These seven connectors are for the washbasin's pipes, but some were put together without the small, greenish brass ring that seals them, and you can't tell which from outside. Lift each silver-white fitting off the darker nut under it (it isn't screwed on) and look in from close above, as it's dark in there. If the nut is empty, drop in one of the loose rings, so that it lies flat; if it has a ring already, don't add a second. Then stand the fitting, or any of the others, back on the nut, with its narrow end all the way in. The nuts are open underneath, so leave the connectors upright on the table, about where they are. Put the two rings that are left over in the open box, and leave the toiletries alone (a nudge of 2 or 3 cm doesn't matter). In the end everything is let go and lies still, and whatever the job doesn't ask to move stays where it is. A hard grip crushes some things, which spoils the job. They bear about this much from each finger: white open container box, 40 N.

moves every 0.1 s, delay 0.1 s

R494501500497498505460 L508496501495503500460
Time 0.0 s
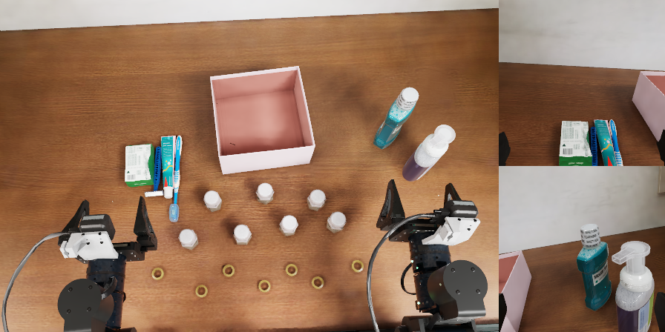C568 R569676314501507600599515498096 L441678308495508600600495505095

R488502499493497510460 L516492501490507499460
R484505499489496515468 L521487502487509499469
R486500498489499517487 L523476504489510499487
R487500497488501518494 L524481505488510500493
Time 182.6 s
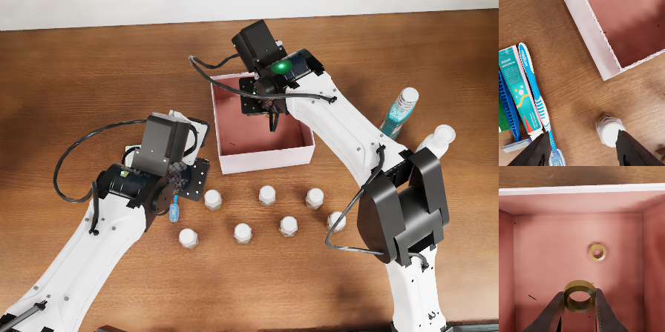C568 R505698365491592537599503516019 L471692327515587547595500469043

R502544493496490496490
R503540493496493496490
R503536492496494497490
R503530492496496497490
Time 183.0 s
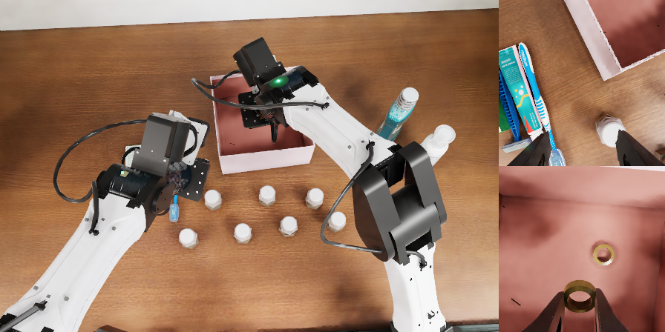C568 R504706365490592537597501524019 L471692327515587547595500469043

R504527492495497497490
R504525493496498497490
R503525494496498498490
R504526493496498498490
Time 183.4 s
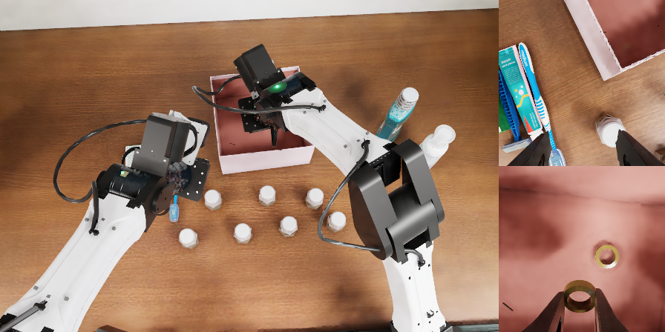C568 R504710365490592537597501526019 L471692327515587547595500469043

R504526493496499498490
R505526492495499497490
R505523492495499497490
R505520493496499498490
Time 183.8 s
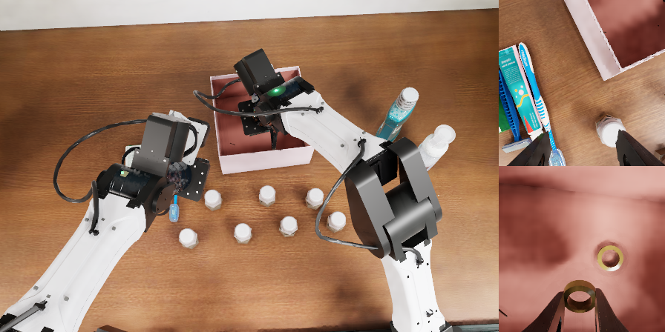C568 R504713365490593536597501526019 L471692327515587547595500469043

R505517493496499498490
R505515493496499498490
R505515493496499498490
R505515493496499498490
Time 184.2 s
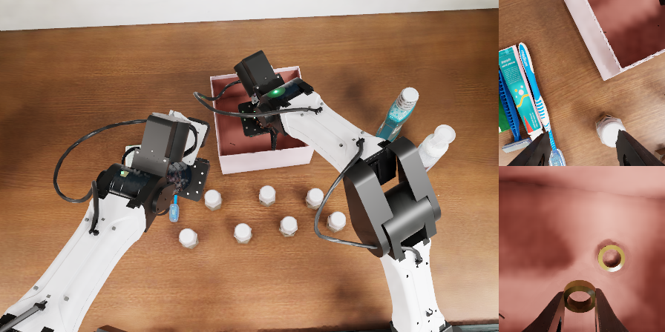C568 R504714364490593536596501526019 L471692327515587547595500469043

R504513494497499498490
R503509496
R502504499
hold
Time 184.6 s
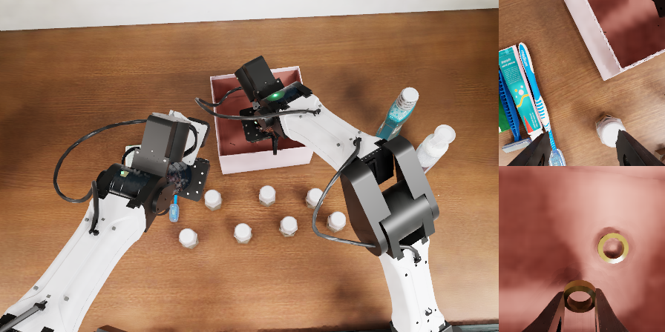C568 R505717363491594533596500527019 L471692327515587547595500469043

hold
R501500501500501500526
R500500500500501500526
R500500500500500500517
